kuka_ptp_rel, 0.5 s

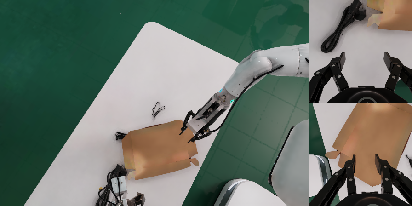R joints 88 -40 -74 78 -74 -54 29, 405 -98 140, 15 59 -80, 96 -26 -1, 42. L joints -109 53 86 -71 97 72 -81, 471 229 132, 16 -14 -98, -67 -74 0, 83. Camera 416 120 1191, 16 -24 -96, -83 -55 0

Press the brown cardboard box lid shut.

R: PTP_REL {A1 2.41, A2 3.51, A3 1.51, A4 -1.71, A5 3.34, A6 -5.07, A7 -3.59}
R: GRIP(82.6)
L: GRIP(83.0)
